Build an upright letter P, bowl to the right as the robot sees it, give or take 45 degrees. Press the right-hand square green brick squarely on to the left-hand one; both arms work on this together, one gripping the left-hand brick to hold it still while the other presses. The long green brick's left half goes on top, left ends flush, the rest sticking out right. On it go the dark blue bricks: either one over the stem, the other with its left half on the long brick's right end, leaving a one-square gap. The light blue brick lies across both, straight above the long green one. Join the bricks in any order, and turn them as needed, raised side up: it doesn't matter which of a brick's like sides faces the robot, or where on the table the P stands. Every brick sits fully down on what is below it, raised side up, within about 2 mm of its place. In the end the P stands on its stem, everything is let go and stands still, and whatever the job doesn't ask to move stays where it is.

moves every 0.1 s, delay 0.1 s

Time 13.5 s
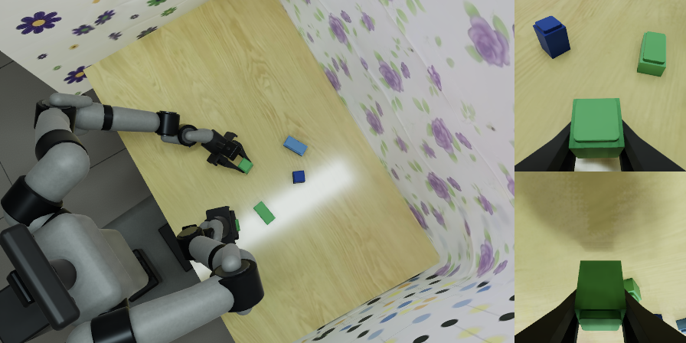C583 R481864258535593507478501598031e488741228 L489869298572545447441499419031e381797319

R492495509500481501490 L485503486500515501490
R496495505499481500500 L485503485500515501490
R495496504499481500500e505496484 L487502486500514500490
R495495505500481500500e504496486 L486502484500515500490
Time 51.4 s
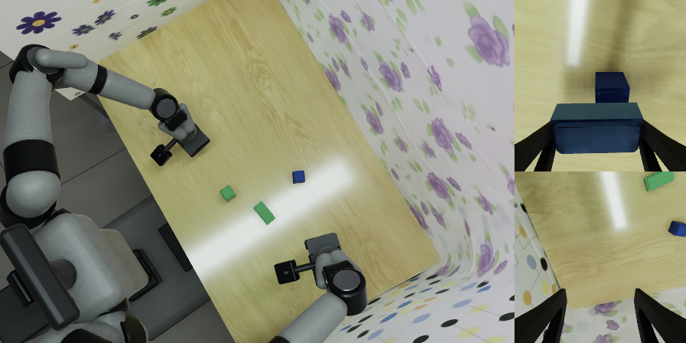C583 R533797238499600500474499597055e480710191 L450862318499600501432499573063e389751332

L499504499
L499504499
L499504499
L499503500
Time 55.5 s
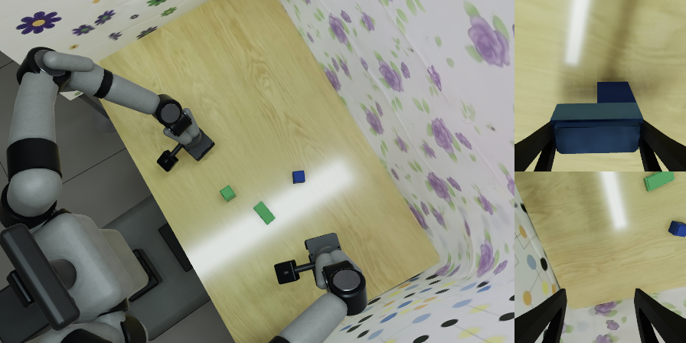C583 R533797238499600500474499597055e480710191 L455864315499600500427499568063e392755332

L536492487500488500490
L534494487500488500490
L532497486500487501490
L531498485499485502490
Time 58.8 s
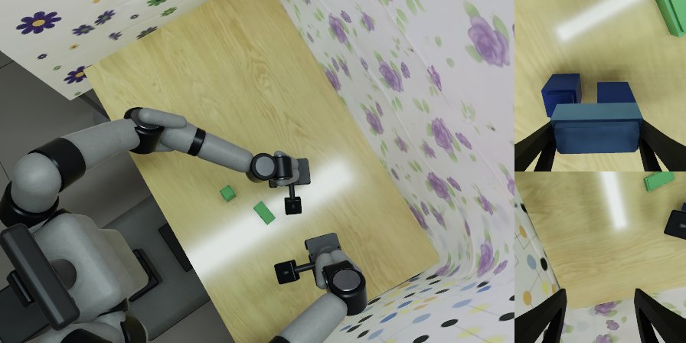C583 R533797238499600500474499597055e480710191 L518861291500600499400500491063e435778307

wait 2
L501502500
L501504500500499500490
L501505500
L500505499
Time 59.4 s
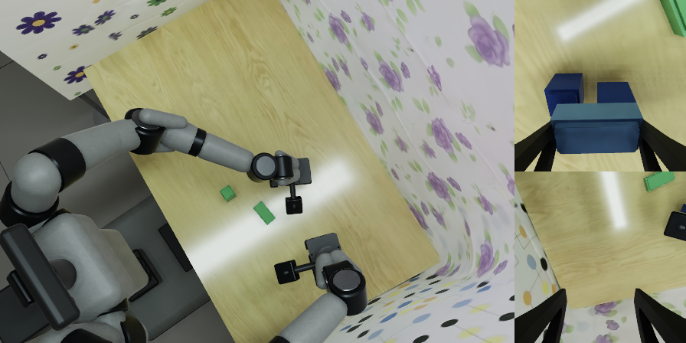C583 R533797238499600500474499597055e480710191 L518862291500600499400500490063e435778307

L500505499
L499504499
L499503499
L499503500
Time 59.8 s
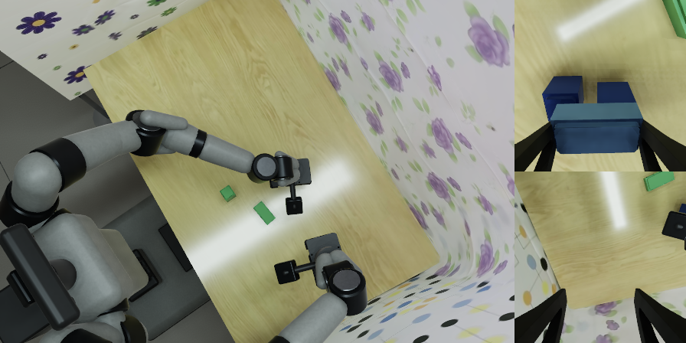C583 R533797238499600500474499597055e480710191 L518863291500600499401500490063e436778306

L499503500
L499502499
L500501499
hold
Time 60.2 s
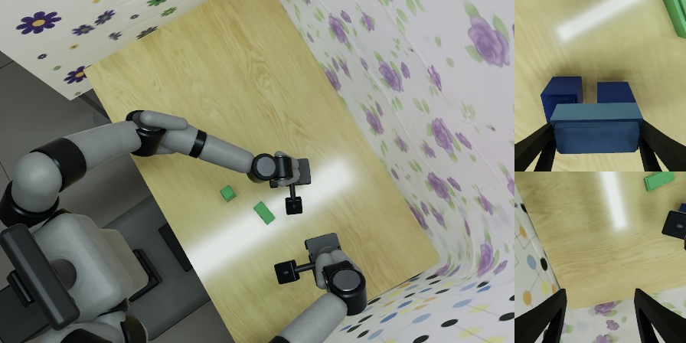C583 R533797238499600500474499597055e480710191 L518864291500600499401500490063e436779306

hold
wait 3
L500502500
L500505500
L500504499
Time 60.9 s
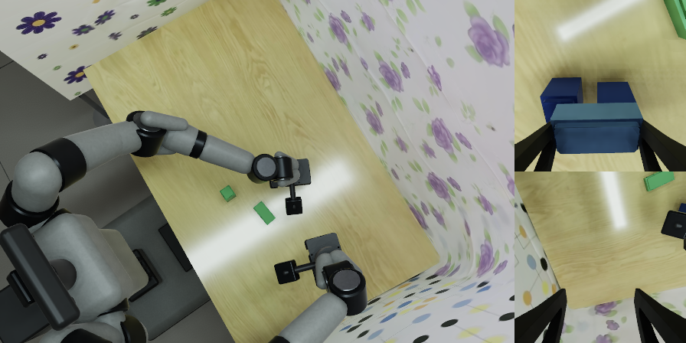C583 R533797238499600500474499597055e480710191 L518864291500600499401500490063e436779306

L499502499
L500501499
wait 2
L500501500
hold
L500502500
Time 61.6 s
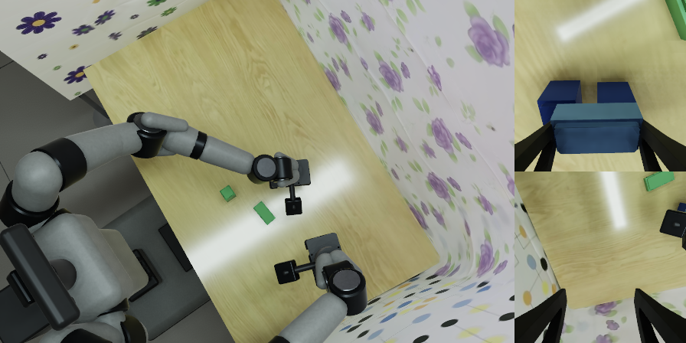C583 R533797238499600500474499597055e480710191 L518865291500600499401500490063e436779305

hold
L499502500
L498504500
L496505501
L495507501500499502490
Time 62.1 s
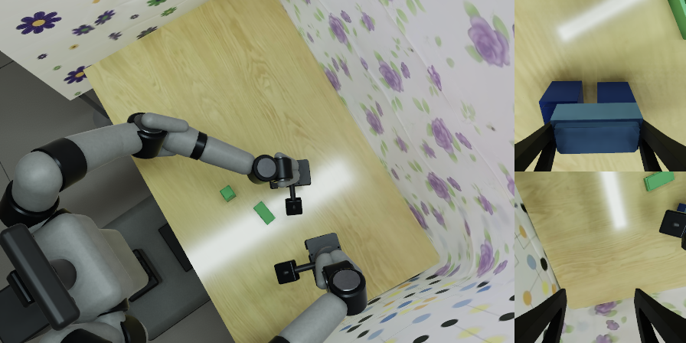C583 R533797238499600500474499597055e480710191 L518866291500600499401500490063e436780305

L495507500
L495506501
L494506501
L492508501
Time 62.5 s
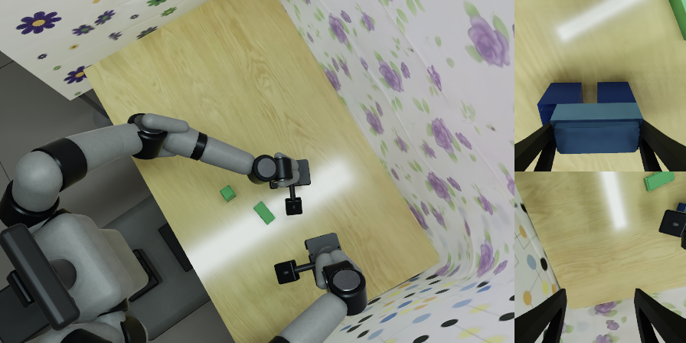C583 R533797238499600500474499597055e480710191 L518866291500600499401500489063e436779305

L493507500
L494507499
L494507499
L494507499
L494507499
L494507499
L494507499
L494507499
L494507499
L498500498
L502493497500500500490
L498485492500509500490
L492480487500517500490
L489482487500519501490
L486488491500518501490
L485492490500518502490
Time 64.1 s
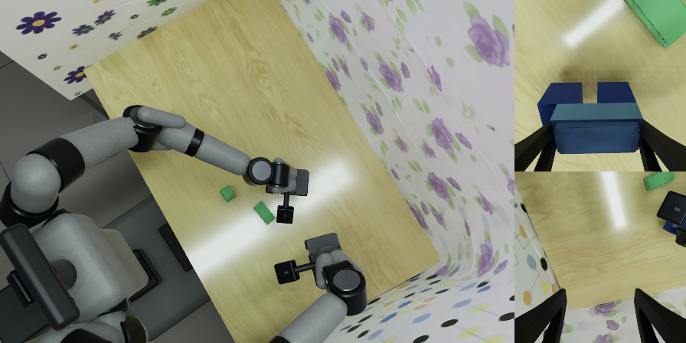C583 R533797238499600500474499597055e480710191 L516860285502600499401502512063e434777308

L486493489500519502490
L488492488501519501490
L488493488501519501490
L488493489501519501490
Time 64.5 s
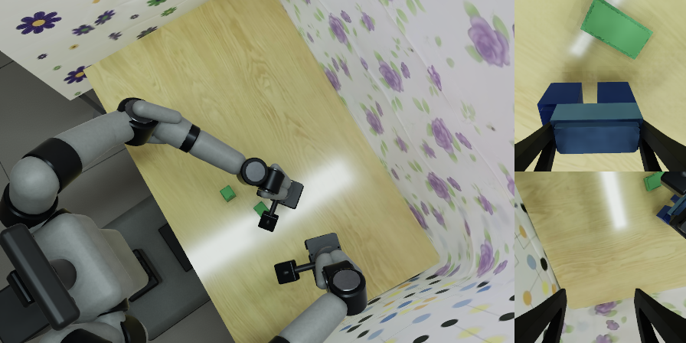C583 R533797238499600500474499597055e480710191 L511858279501600498408501539063e432773311

L489493490501519501490
L489493489501519500490
L489493488501519500490
L493496493501512500490
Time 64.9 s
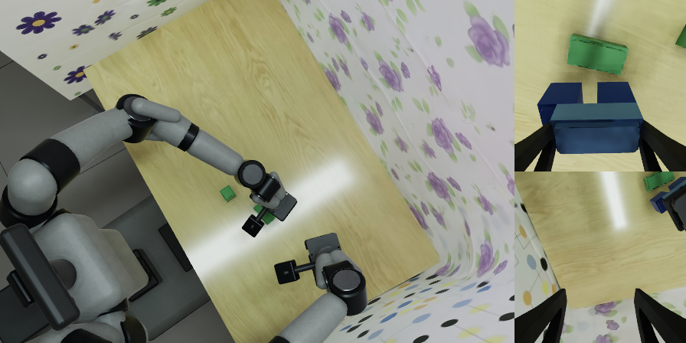C583 R533797238499600500474499597055e480710191 L506856273499600498422500563063e432771312

L495496495501508499490
L494495492501509499490
L493495490500510500490
L495496494501507500490
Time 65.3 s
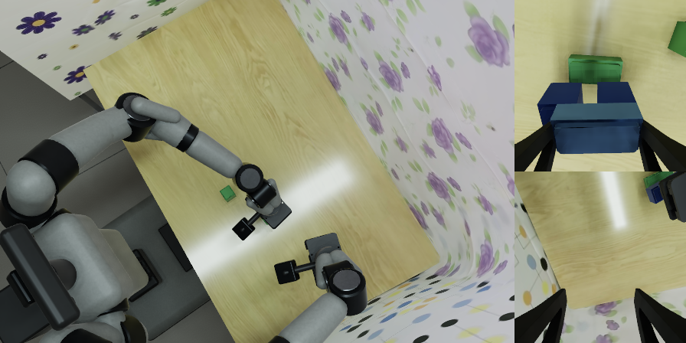C583 R533797238499600500474499597055e480710191 L503855269499600498432500573063e432769313

L496497495501506499490
L498500496500504500490
L500502499
L500505502
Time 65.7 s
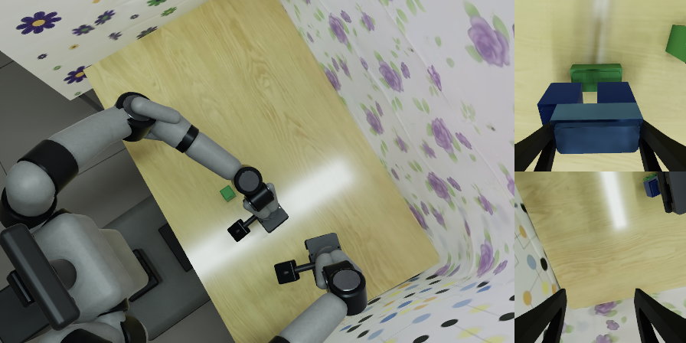C583 R533797238499600500474499597055e480710191 L502854268498600499437500578063e432769313

L500505500
L500505499
L500503499
hold
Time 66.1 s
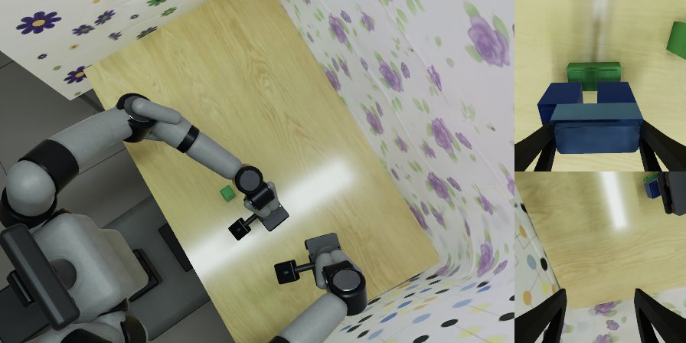C583 R533797238499600500474499597055e480710191 L502856268499600499437500577063e432769312

hold
hold
L498503497
L497504496
L496505495
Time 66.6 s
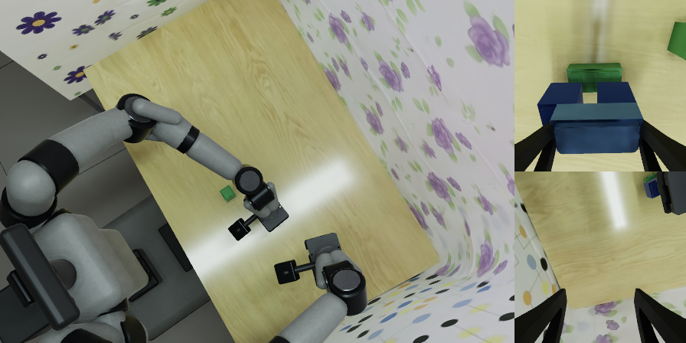C583 R533797238499600500474499597055e480710191 L502857268499600499437500578063e433770312

L498503495
L499503496
L500503497
L500504499
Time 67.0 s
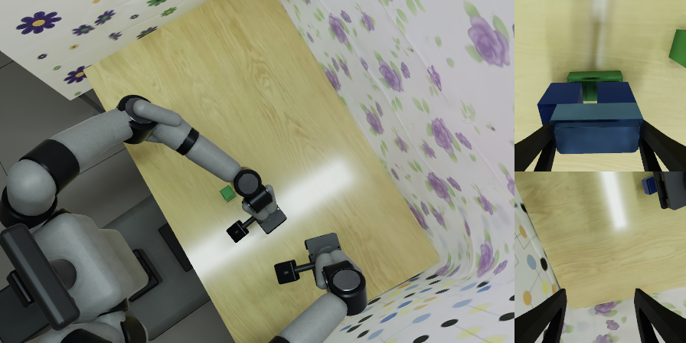C583 R533797238499600500474499597055e480710191 L501858267498600499438500578063e433770312

L500503500
L500503501
hold
hold
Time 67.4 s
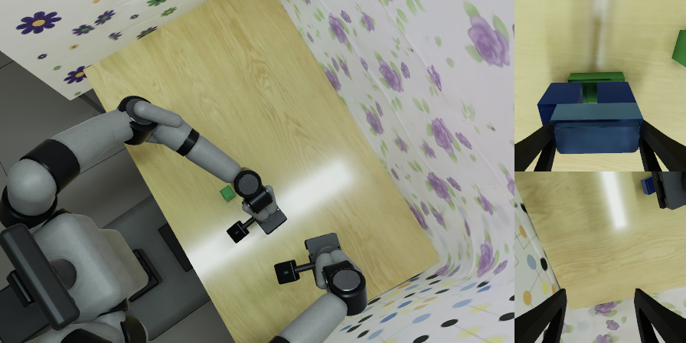C583 R533797238499600500474499597055e480710191 L501859267499600499437500578063e433771311

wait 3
L500502500
L500503501
L500503501
L500503500
hold
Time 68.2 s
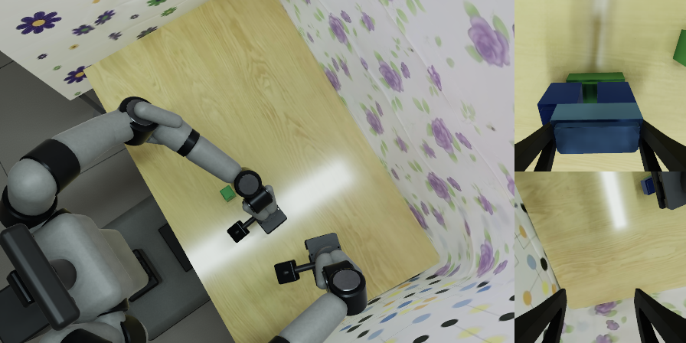C583 R533797238499600500474499597055e480710191 L501860267499600499437500578063e433772311

hold
L500501500
hold
L500501500
L500501500
L500502500
L500502500
L498504501
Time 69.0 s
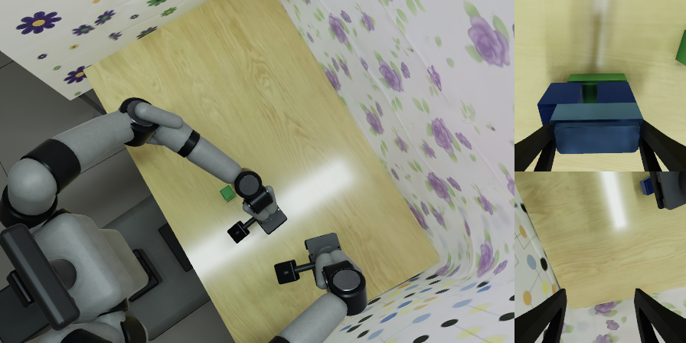C583 R533797238499600500474499597055e480710191 L502861267499600499437500578063e433772311

L496507503
L494508503501499501490
L493509503
L492510502
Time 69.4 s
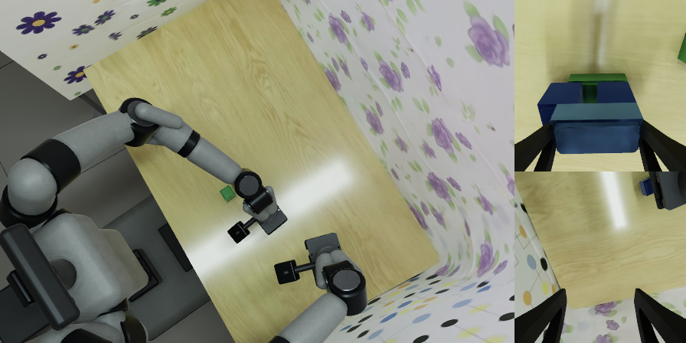C583 R533797238499600500474499597055e480710191 L502861266499600499437500578063e433772310

L491511502501500503490
L490511503500500503490
L491511504500499503490
L491510504500499503490
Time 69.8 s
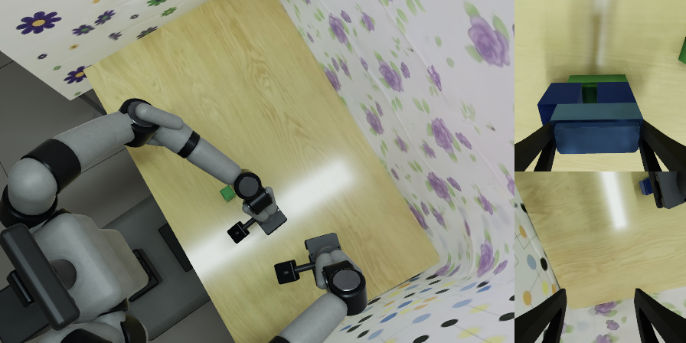C583 R533797238499600500474499597055e480710191 L502862266500600500438500578063e433772310

L491510504500499503490
L491510504501499503490
L491510504501498503490
L491510504500499503490
L490510503500499503490
L491510504500499503490
L490510504500499503490
L496502501500499501490
L501493498500499500490
L496474500499501500490
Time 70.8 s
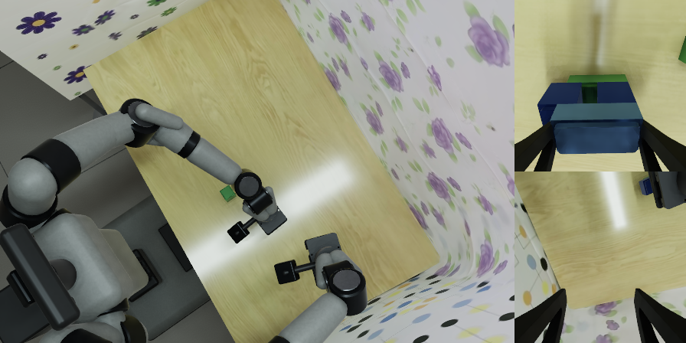C583 R533797238499600500474499597055e480710191 L502862266500600500438500578063e433771311

L491456504
L484451514502502500490
L479454520502502500490
L471461522
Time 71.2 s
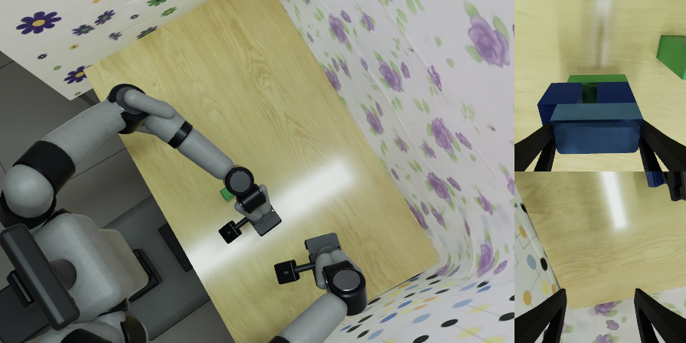C583 R533797238499600500474499597055e480710191 L497846266500600497441502581063e428763317

L465467524502501501490
L467481521
L475492518502500501490
L481497512
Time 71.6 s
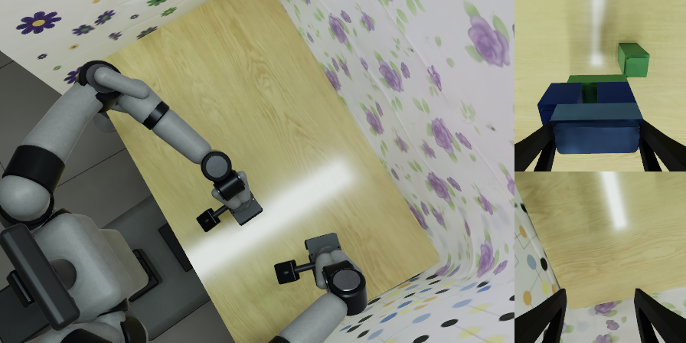C583 R533797238499600500474499597055e480710191 L485836273500600499443501582063e418753325

L485496508500501500490
L489496507
L492497507
L493497505
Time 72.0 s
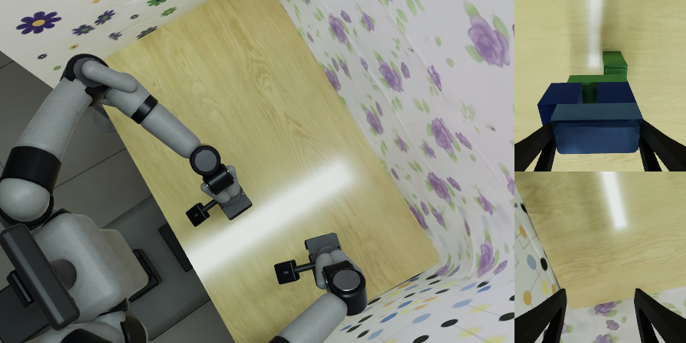C583 R533797238499600500474499597055e480710191 L479835276499600498443501582063e413750327

L496499503
L499502502
L500504502
L500505501
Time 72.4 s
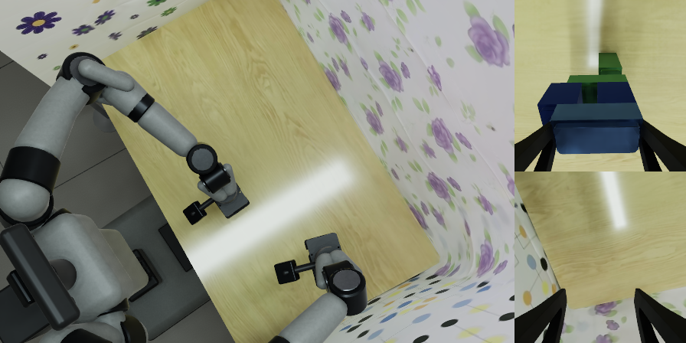C583 R533797238499600500474499597055e480710191 L478836276500600499443501582063e412750327

L499506501
L499503501
hold
hold
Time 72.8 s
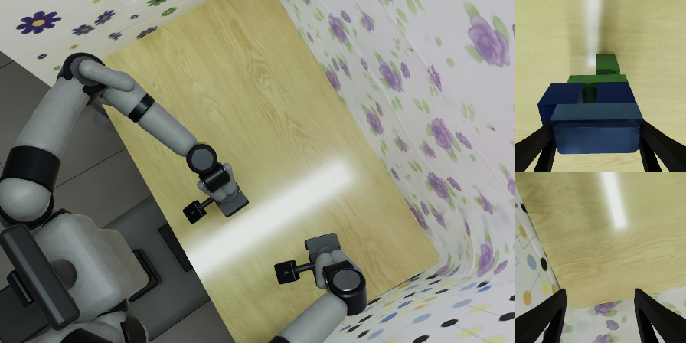C583 R533797238499600500474499597055e480710191 L477837277499600499443500582063e412751327

hold
L502501499
L503503499501501501490
L502504498
L500504498
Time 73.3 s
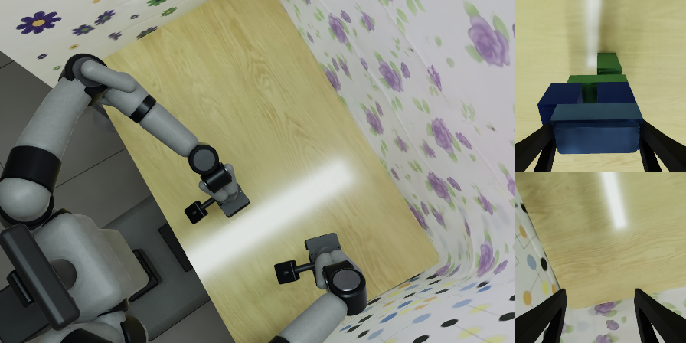C583 R533797238499600500474499597055e480710191 L478838277499600499443500582063e413751327

L500504500
L499504501
L498503501
L498502501
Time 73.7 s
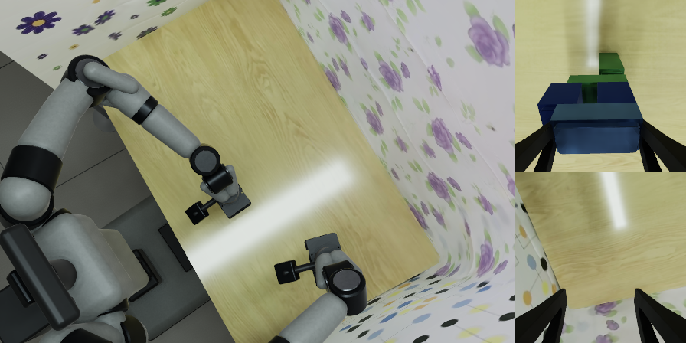C583 R533797238499600500474499597055e480710191 L479839277499600500443500582063e413752327

L499502501
L499502501
hold
hold
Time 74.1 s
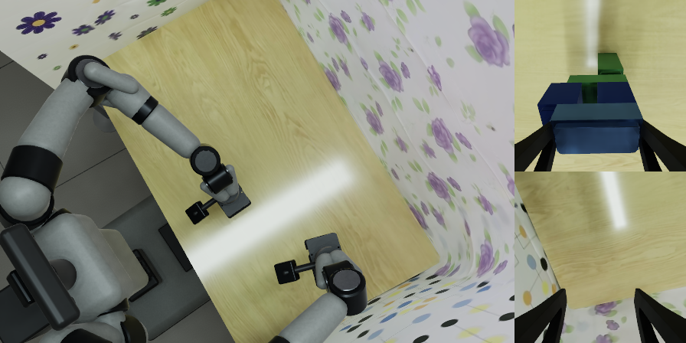C583 R533797238499600500474499597055e480710191 L479840277499600500443500582063e413752327

hold
L498503499
L497504499
L497504499
L499502500
L500501500
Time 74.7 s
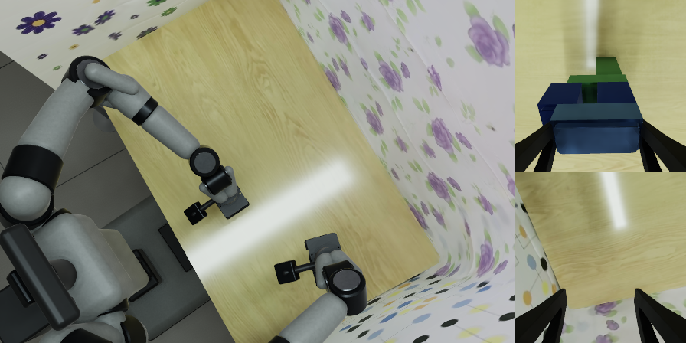C583 R533797238499600500474499597055e480710191 L478841276498600500444499583063e413753327

L501501500
L500501500
L501501500
L501501500
L501502500
L500502500
L500502500
L498505500
L496508501
L494510501500500502490
L492510501500499503490
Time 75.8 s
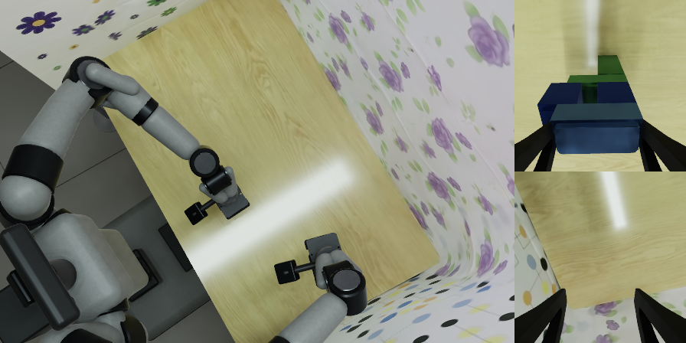C583 R533797238499600500474499597055e480710191 L478842276499600500445500583063e413754327

L493508501
L493508501
L493507501
L493507501
L493507501
L496504500500500502490
L499501500500500501490
hold
L499501501
L498502501
L499502501
L498501501
L498501501
L498501501
L498501501
L498501501500499501524
L498501501500499501524
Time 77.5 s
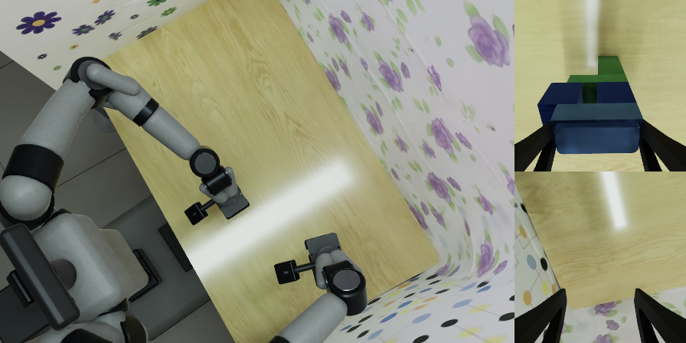C583 R533797238499600500474499597055e480710191 L478843276499600500445499583066e414754327

L498501501500500501516
hold
L500494500
L500488500
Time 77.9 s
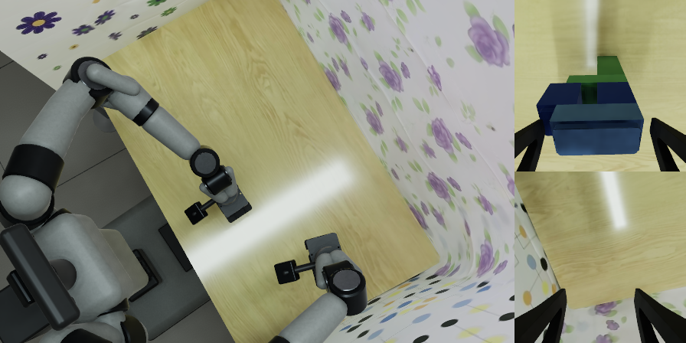C583 R533797238499600500474499597055e480710191 L478843276499600500444499583085e414754327

L500476500
L502466502
L503453503
L501445503
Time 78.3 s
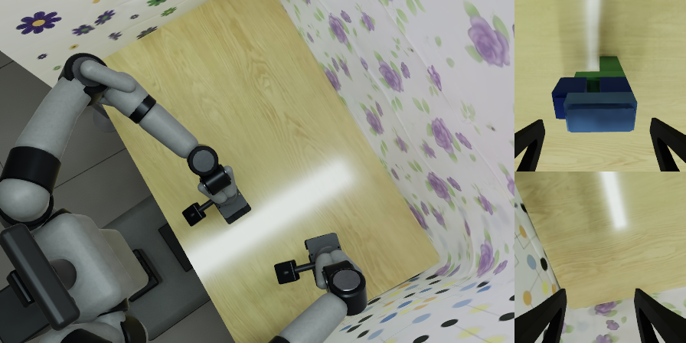C583 R533797238499600500474499597055e480710191 L477834275498600499444500583085e412749327

L502463503
L502487504
L497501501
L498501501
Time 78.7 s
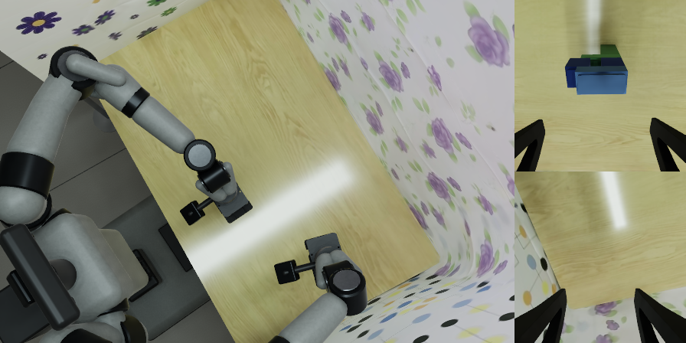C583 R533797238499600500474499597055e480710191 L478822276499600500444500583085e410742328

L498500502
hold
hold
hold
